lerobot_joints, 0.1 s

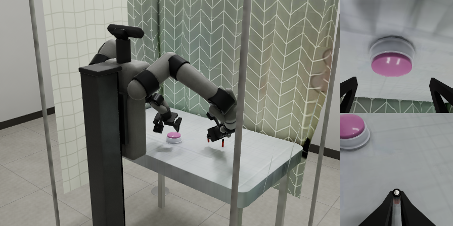R joints -26 66 -54 -99 28 -12 -35, 408 -148 59, 26 78 -56, 96 -27 7, 10. L joints -36 49 -82 -135 -87 7 -84, 312 30 84, 42 9 -90, -22 98 0, 89. Camera -1063 -1126 824, 72 60 -34, 64 -77 0
{"right_j1.pos": -25.7, "right_j2.pos": 66.1, "right_j3.pos": -54.5, "right_j4.pos": -99.4, "right_j5.pos": 27.9, "right_j6.pos": -12.4, "right_j7.pos": -34.8, "right_grip.pos": 11, "left_j1.pos": -36.1, "left_j2.pos": 49.1, "left_j3.pos": -82.4, "left_j4.pos": -135.1, "left_j5.pos": -86.7, "left_j6.pos": 6.6, "left_j7.pos": -83.9, "left_grip.pos": 99}

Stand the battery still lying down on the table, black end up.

{"right_j1.pos": -25.0, "right_j2.pos": 66.4, "right_j3.pos": -54.7, "right_j4.pos": -99.6, "right_j5.pos": 30.4, "right_j6.pos": -11.9, "right_j7.pos": -34.5, "right_grip.pos": 6, "left_j1.pos": -36.4, "left_j2.pos": 47.9, "left_j3.pos": -84.0, "left_j4.pos": -134.1, "left_j5.pos": -90.6, "left_j6.pos": 7.6, "left_j7.pos": -83.7, "left_grip.pos": 99}
